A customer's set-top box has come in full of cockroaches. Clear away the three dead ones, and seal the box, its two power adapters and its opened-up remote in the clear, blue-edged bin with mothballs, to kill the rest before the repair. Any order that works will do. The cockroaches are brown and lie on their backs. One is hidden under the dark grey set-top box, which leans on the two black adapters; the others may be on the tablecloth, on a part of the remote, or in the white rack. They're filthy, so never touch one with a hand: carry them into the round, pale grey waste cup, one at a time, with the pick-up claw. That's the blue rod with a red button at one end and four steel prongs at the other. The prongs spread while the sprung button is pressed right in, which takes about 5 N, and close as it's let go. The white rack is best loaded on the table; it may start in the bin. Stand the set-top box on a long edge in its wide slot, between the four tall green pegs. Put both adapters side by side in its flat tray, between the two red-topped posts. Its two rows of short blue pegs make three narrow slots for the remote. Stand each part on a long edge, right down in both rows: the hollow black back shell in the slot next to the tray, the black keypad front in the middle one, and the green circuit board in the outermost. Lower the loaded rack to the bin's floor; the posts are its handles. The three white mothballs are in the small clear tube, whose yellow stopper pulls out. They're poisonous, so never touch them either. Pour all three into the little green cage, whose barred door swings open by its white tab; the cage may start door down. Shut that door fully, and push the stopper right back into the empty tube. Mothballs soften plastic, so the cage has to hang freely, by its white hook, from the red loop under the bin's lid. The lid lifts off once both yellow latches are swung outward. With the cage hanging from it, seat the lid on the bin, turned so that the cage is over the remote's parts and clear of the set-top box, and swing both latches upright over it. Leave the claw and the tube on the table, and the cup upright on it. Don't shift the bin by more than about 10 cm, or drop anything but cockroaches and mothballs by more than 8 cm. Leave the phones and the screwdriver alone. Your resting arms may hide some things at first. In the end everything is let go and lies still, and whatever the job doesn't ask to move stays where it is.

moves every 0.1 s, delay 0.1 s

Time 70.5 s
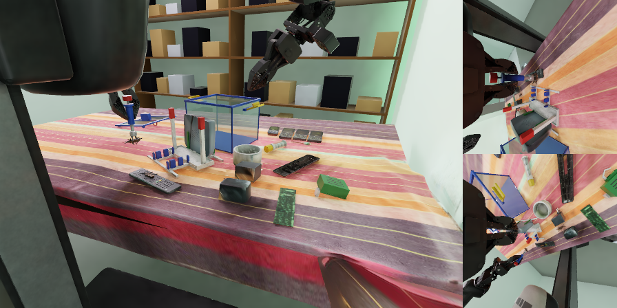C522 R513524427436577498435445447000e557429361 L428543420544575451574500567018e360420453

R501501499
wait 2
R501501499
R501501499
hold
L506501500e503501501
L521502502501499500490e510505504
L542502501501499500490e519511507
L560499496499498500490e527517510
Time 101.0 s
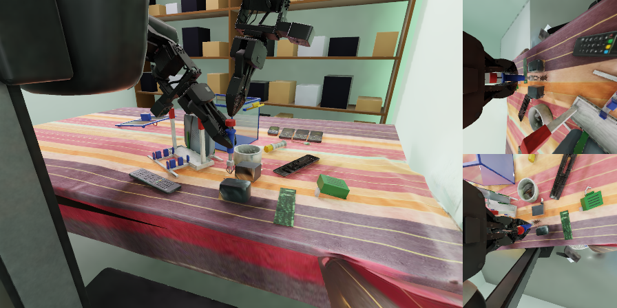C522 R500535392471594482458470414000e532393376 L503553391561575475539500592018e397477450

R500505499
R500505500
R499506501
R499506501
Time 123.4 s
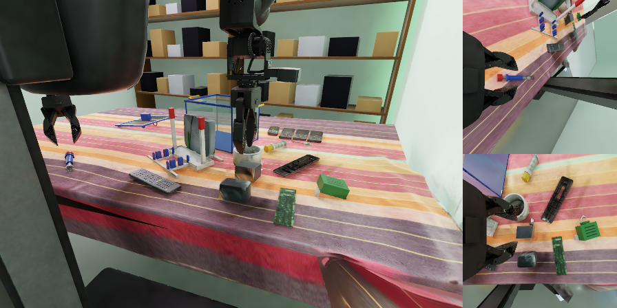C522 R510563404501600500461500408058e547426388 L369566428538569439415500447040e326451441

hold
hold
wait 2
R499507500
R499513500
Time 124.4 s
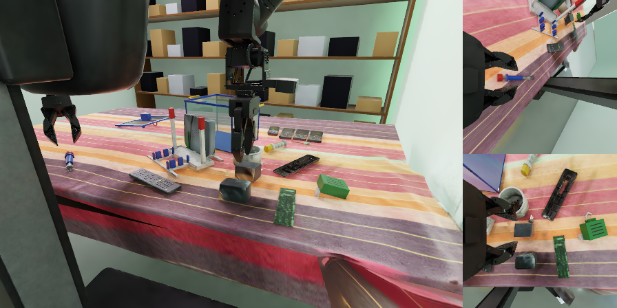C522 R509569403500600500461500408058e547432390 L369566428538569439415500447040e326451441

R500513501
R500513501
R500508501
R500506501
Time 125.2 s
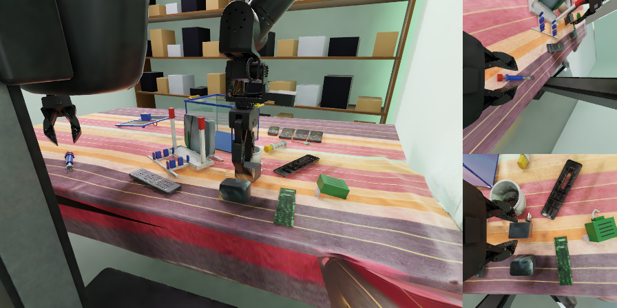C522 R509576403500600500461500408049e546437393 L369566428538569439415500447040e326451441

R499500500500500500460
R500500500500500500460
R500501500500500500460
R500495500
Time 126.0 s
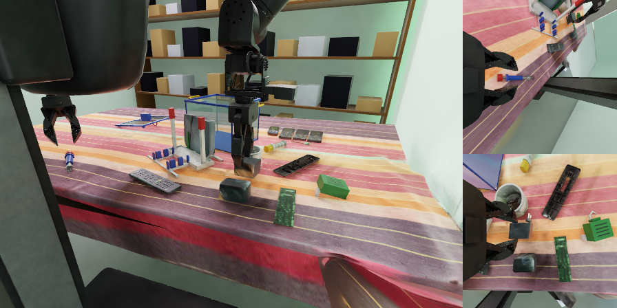C522 R509571403500600500462500408047e546434391 L369566428538569439415500447040e326451441

R501486501
R500492500
R501497500
hold
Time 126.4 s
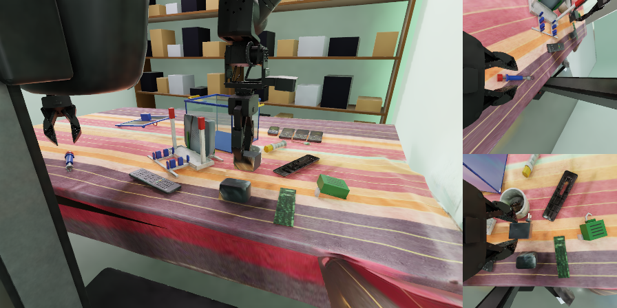C522 R509567403500600500462500408047e547430390 L369566428538569439415500447040e326451441

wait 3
R497499501499499500490e496498505
R486496502498497499490e487496518
R471492504498494498490e474493533
R456490501497491498490e460493544
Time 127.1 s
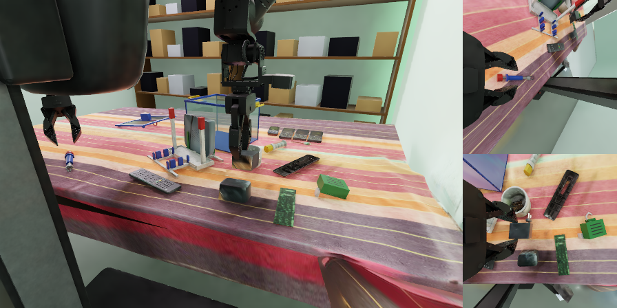C522 R506566403502600498463499407047e543429394 L369566428538569439415500447040e326451441

R446490492494489498490e449494549
R440490483493488499490e441497547
R442490475493488498490e438500541
R449491469494488498490e441502532
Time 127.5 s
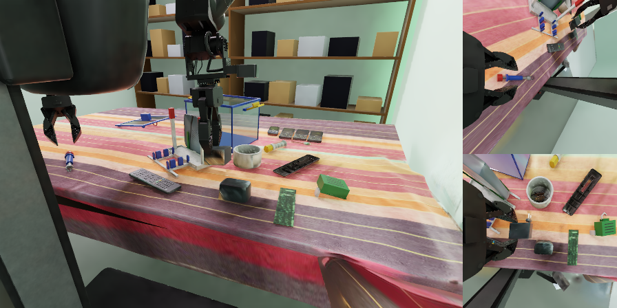C522 R485562398506599490476492403047e523427411 L369566428538569439415500447040e326451441

R460493470494490499490e451504522
R475496479496494499490e469503512
R489499492499497500490e487503505
R496500499
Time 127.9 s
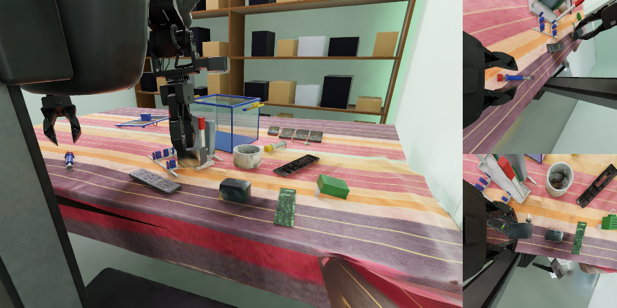C522 R473559388510598485486486402047e507428420 L369566428538569439415500447040e326451441

hold
hold
hold
R496501502501501500490e499502501
R490502508503503501490e501505501
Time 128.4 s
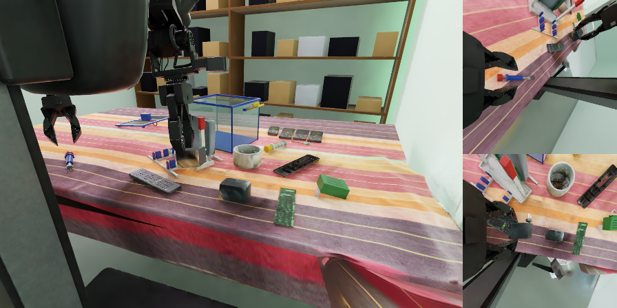C522 R472559388510598485487486402047e506428420 L369566428538569439415500447040e326451441

R482504517506506503490e504510501
R476505527510510504490e507514501
R473505534512513504490e509519501
R473503538513515503490e510523500
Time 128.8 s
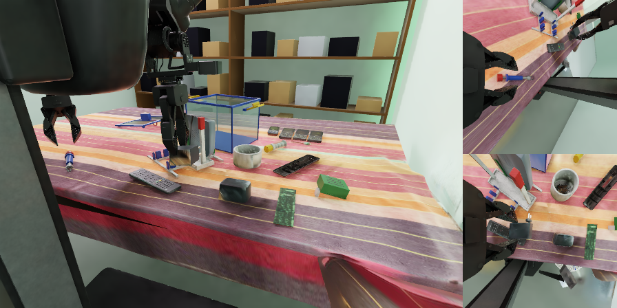C522 R465560397505600495477497403047e508432420 L369566428538569439415500447040e326451441

R476500541514518502490e511525500
R481498542513520501490e511526499
R490497541512520499490e511527497
R498495538511521497490e511527496
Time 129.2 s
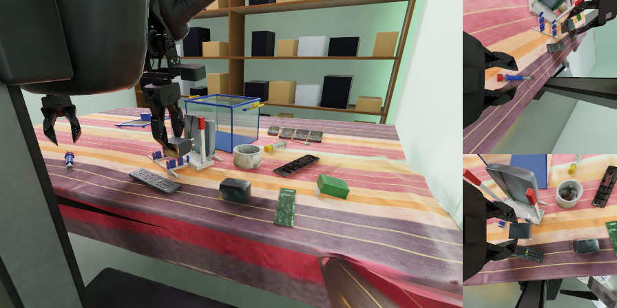C522 R458560414506599514454515413047e512441420 L369566428538569439415500447040e326451441

R505495532509521496490e510526496
R510495526507519495490e509523495
R513495520505517494490e508521495
R513495514503515494490e506518495
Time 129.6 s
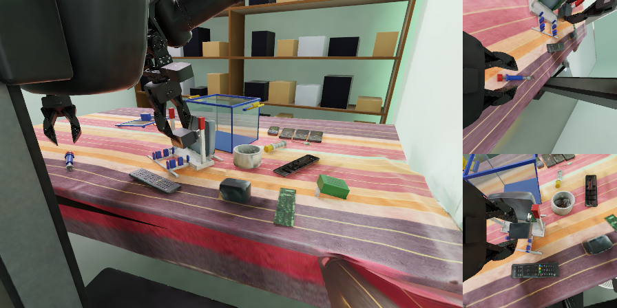C522 R461557427519595524434530431047e517450418 L369566428538569439415500447040e326451441

R511497509502511496490e505513496
R507499505501507498490e503508497
R503500502500503499490e501504499
hold
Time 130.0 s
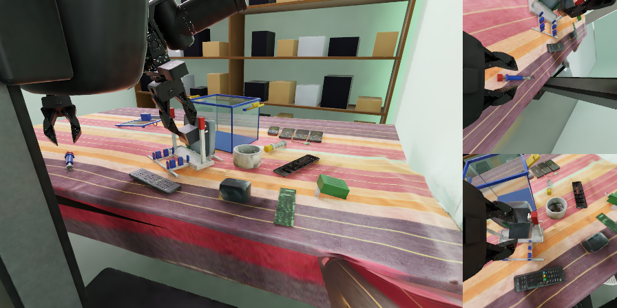C522 R465556430527593524427536442047e518455417 L369566428538569439415500447040e326451441

hold
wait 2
R501505499
R504511499
R506515499
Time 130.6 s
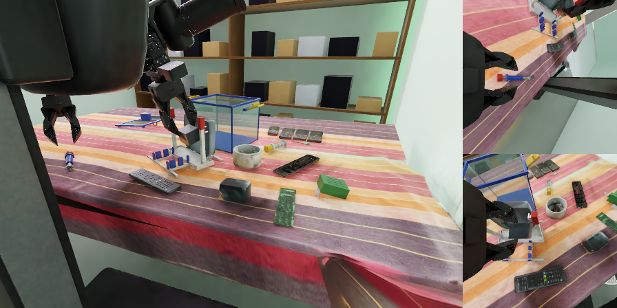C522 R465557430527593524427536442047e518456417 L369566428538569439415500447040e326451441

R507515498
R506515498
R506514498e505516494
R504514499e504517494
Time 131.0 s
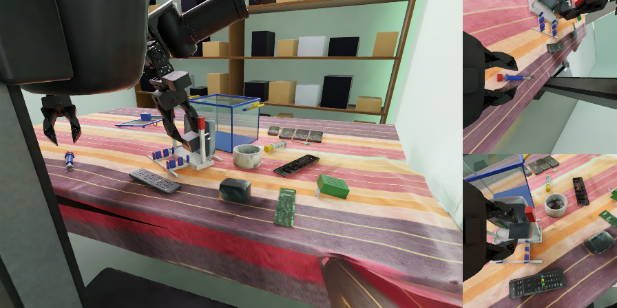C522 R468563430527593524427536442047e519459416 L369566428538569439415500447040e326451441

R501515498
R500515499
R501515498
R501510499
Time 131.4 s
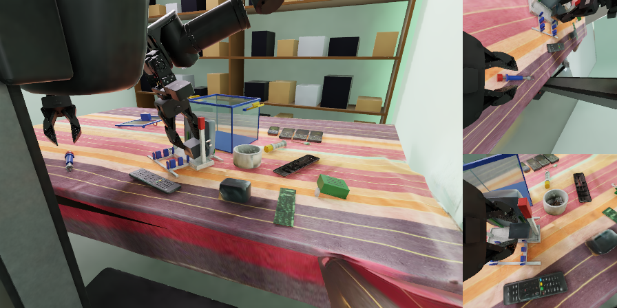C522 R468568430527593524427536442047e520464414 L369566428538569439415500447040e326451441

R500506499
R499504500e502510496
R500504499e502512495
R500504499
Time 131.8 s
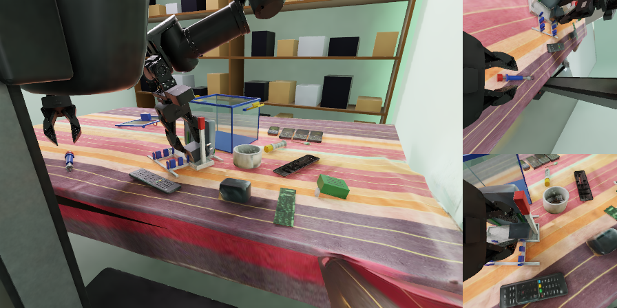C522 R469571430527593524427536442047e519467414 L369566428538569439415500447040e326451441

R499503500
R498502499500500500514
R497500498500500500509
R497500497500500500507
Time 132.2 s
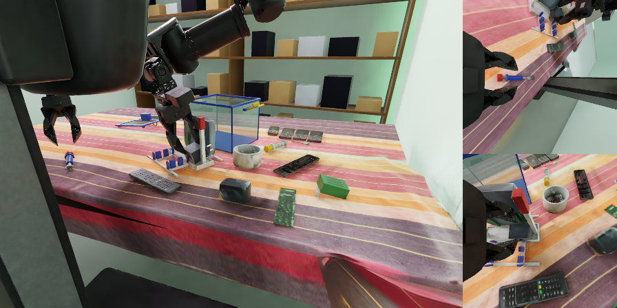C522 R469572430528593524427536442051e520469413 L369566428538569439415500447040e326451441

R498500498e501504498
R497495497
R496489497
R495486496
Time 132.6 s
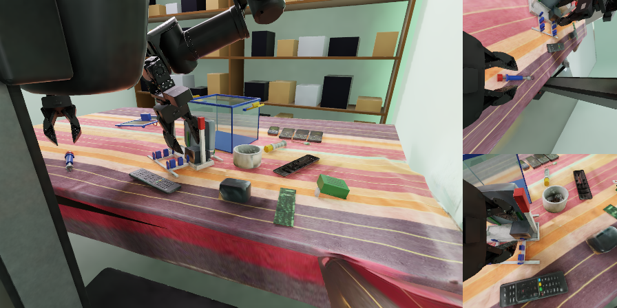C522 R468570429528593523427536442055e520469413 L369566428538569439415500447040e326451441

R496485498
R496486498
R496485498
R496487498
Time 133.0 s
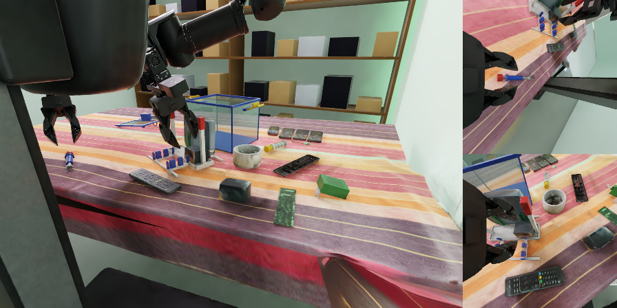C522 R466565427528593523427536442055e520467413 L369566428538569439415500447040e326451441

R496487498500500501507
R496486498500500500507
R496485498501500500505e497484506
R496489499e497484506
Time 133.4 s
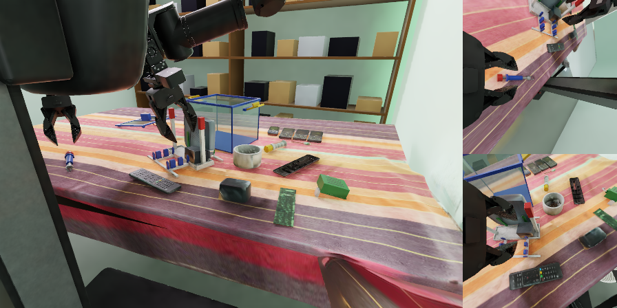C522 R464560426528593523427536442060e520465414 L369566428538569439415500447040e326451441

R500495499
hold
hold
hold
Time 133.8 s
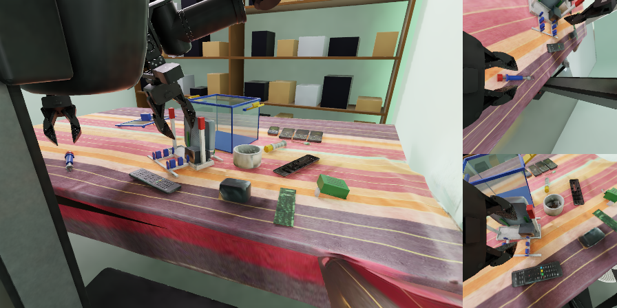C522 R464558426527593524427536442061e519461415 L369566428538569439415500447040e326451441

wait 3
R499497497497500501500e500492502
R498487489492500503500e502475504
R498474480486501506500e503456504
R497465473484502507500e504444502
R498464475486503506500e502446499
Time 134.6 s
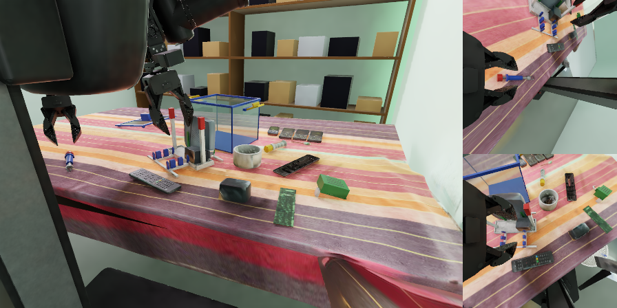C522 R462551418521598508424521438061e520451416 L369566428538569439415500447040e326451441

R499473483491502504500e501462497
R502487495497501501500e501483498
R502497500
hold
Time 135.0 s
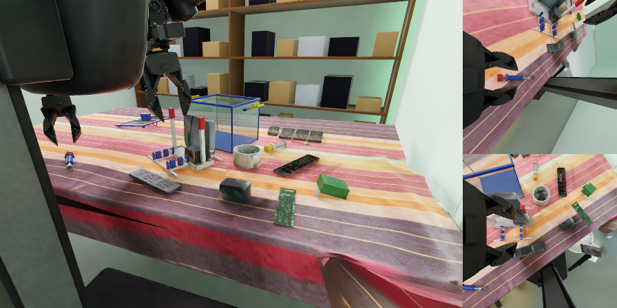C522 R461543412516599496422510439061e520438416 L369566428538569439415500447040e326451441

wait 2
R503501498499501500500e501500499
R508504491496504499500e504499498
R516508482492508499500e507497496
R522512474489512499500e511495493
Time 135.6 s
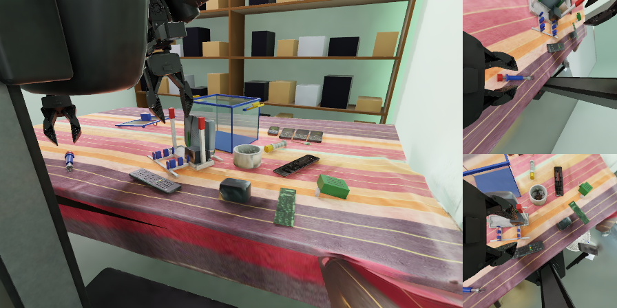C522 R463544409516598491420508441061e522437415 L369566428538569439415500447040e326451441

R528513467486516498500e514494490
R531512460483521498500e517494488
R530511457482526499500e520492484
R528509456482530499500e522491482
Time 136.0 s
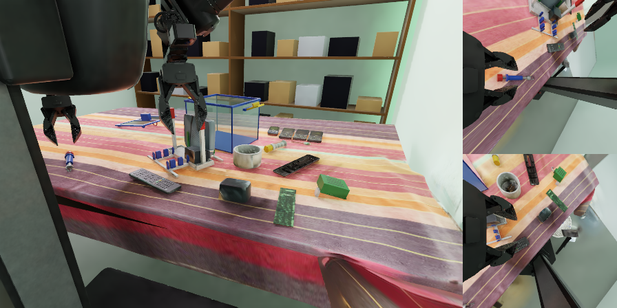C522 R473548394512593466407498462061e527435411 L369566428538569439415500447040e326451441

R524507456483534500500e523491479
R518505461484538501500e524490476
R514504466485541501500e524491474
R511505476488543500500e524492471
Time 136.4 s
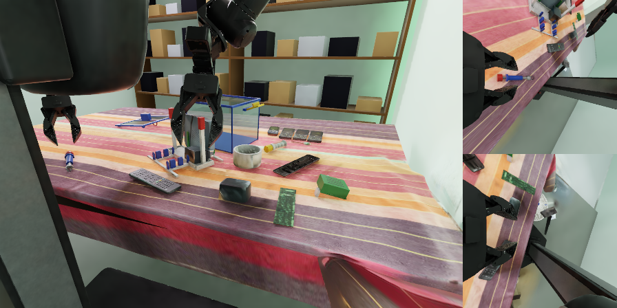C522 R480551377486582445401492514061e537431402 L369566428538569439415500447040e326451441

R510506485490545500500e524492469
R510507493492546499500e522493468
R515511501494547498500e520494467
R520512505497546497500e519495466
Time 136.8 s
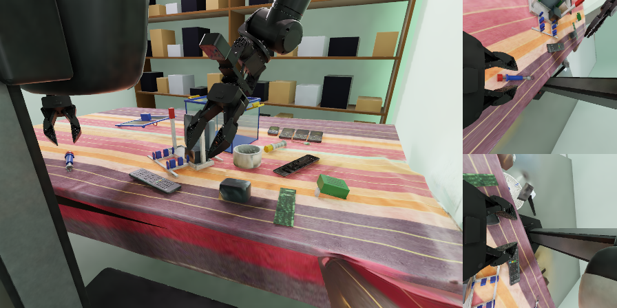C522 R482553373447574459437497577061e547429389 L369566428538569439415500447040e326451441

R527515506498544495500e517496466
R531515506498541495500e514497467
R535516503499538494500e512499470
R538516500499535493500e510499472
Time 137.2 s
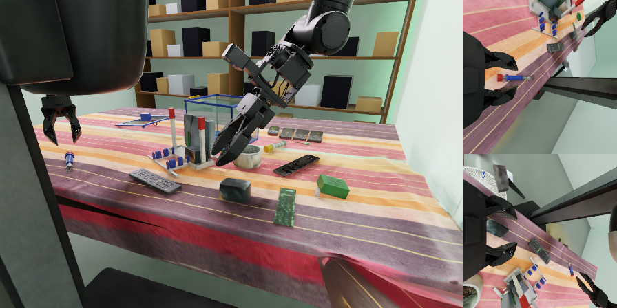C522 R492559377437577490485500599061e552427378 L369566428538569439415500447040e326451441

R537514495499530493500e508500474
R534513493499525493500e506500478
R528511492499520494500e505501483
R521508493499514495500e503501487
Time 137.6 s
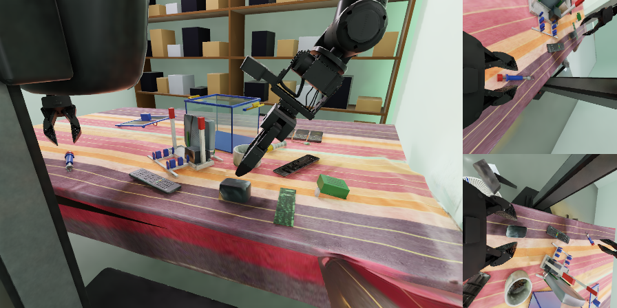C522 R506564376446583514525501597061e555427368 L369566428538569439415500447040e326451441

R513504495500508497500e502500492
R504501498500503499500e501500497
hold
hold
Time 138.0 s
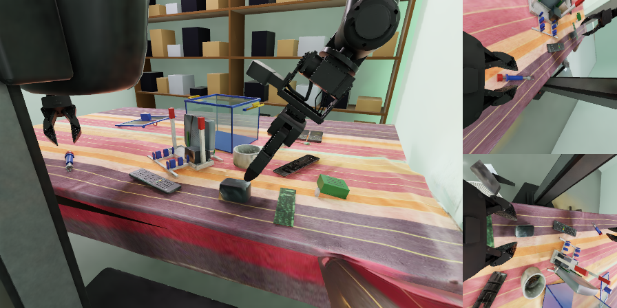C522 R510566374451585519535500594061e556428365 L369566428538569439415500447040e326451441

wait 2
R497505501500500500506
R495511502500499500506
R494514501500499501505
R495514501
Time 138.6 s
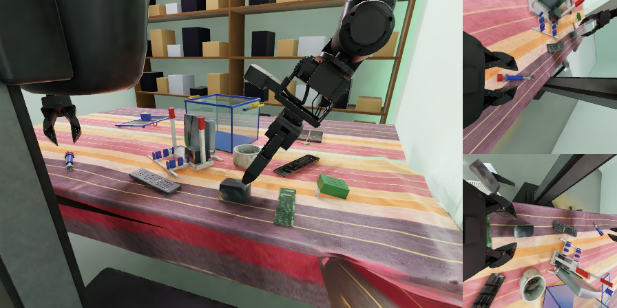C522 R509568375451585518535500594066e557430364 L369566428538569439415500447040e326451441

R496512500
R494511501
R494511502
R493511502
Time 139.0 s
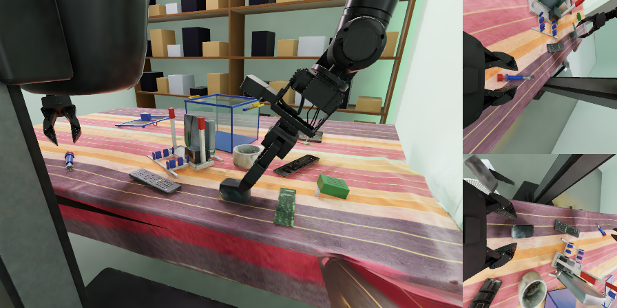C522 R507574376450585518535500594067e558435362 L369566428538569439415500447040e326451441

R496507501
R496505500
R497506500
R498504500500499500460
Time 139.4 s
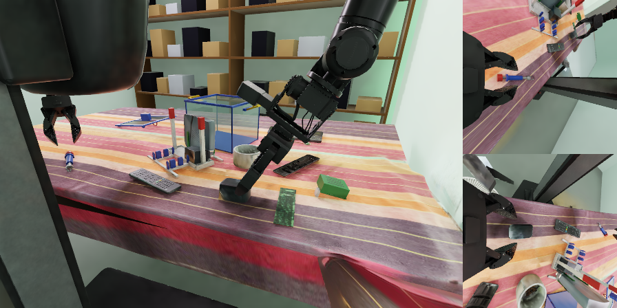C522 R505576376450585518535500594067e559438361 L369566428538569439415500447040e326451441

R499502500500499500460
R500501500500500500460
R501501499500500500460
R501501499500500500460
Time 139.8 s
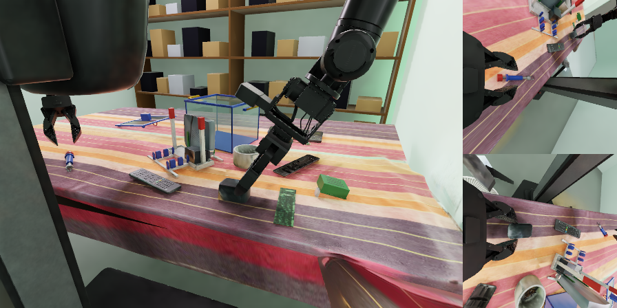C522 R505577376450585518534500594047e559439361 L369566428538569439415500447040e326451441

R501501499500500499460
R501495499
R501489499
R500485500
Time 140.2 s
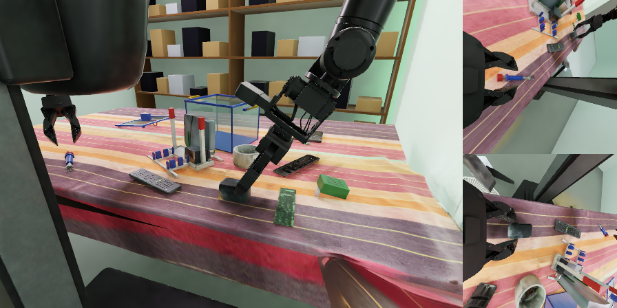C522 R505576376451585518534500594047e559437362 L369566428538569439415500447040e326451441

R500484500
R500484500
R500486500
R500492500
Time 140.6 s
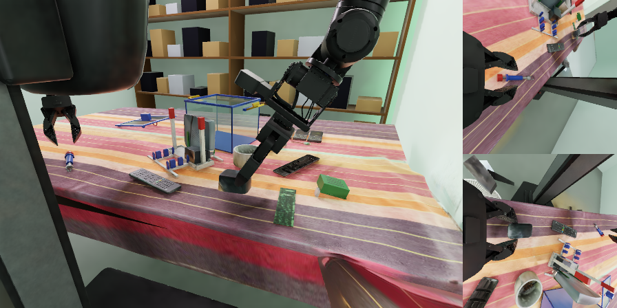C522 R505570376451585518534500594047e557432364 L369566428538569439415500447040e326451441

R500497500
hold
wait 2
R496498505501499501490e499499502
R486493519503495501490e497497509
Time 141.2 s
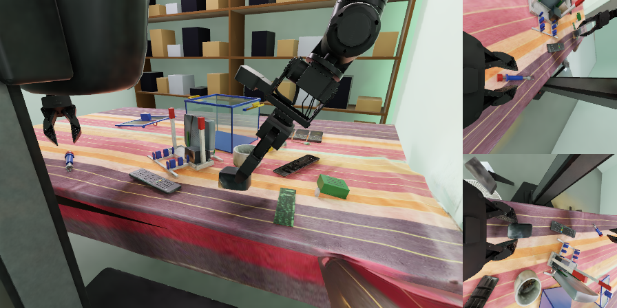C522 R505568376451585518534500594047e557430366 L369566428538569439415500447040e326451441

R470487535505491501490e494493519
R454480545507487502490e490491528
R440473544507484503490e487490532
R432470536507482503490e484489534
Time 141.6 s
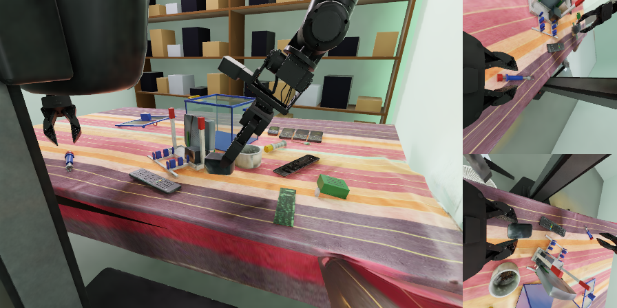C522 R493563390447583517521493597047e554427373 L369566428538569439415500447040e326451441

R429468524506481504490e483490533
R435470511505482504490e483492529
R449476503504485503490e486494522
R468485498502490502490e491497513
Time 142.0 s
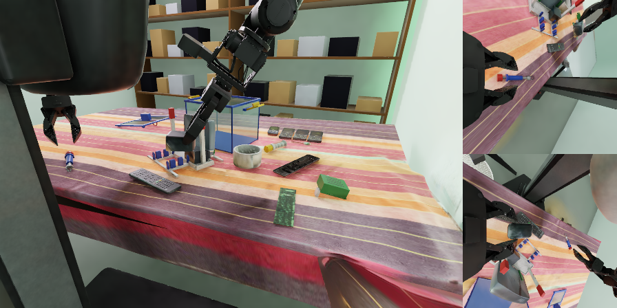C522 R467551398441580510498486599047e548423385 L369566428538569439415500447040e326451441

R486494498501496501490e496499506
R497499499
hold
hold
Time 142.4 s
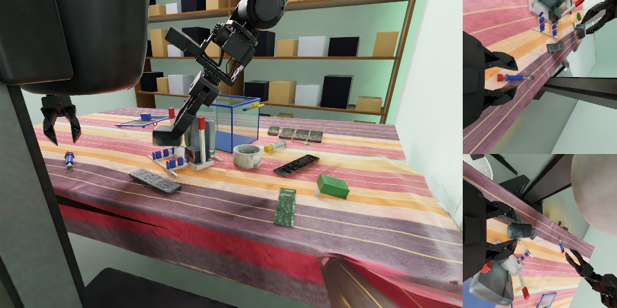C522 R462548398439579508492485598047e546422388 L369566428538569439415500447040e326451441

hold
R498501503500501500490e499501503
R495503514502505500490e498505506
R491505529504510500490e497511510
R488506541505515501490e496516514
